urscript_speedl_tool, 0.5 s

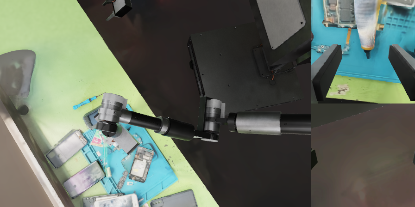R -257 1131 690, -71 68 -17, -22 1 97, 82. L -117 860 42, 0 100 0, -69 0 73, 40. Base. Camera 931, 0 98 17, 100 0 0

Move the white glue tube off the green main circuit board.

speedl(in_tool([0.000, 0.000, 0.000, 0.00, 0.00, 0.00]), a=5) # right
rq_move(3) # right
speedl(in_tool([0.005, 0.006, 0.006, -0.01, 0.00, 0.00]), a=5) # left
rq_move(134) # left
set_base([0.000, 0.000, 0.000])
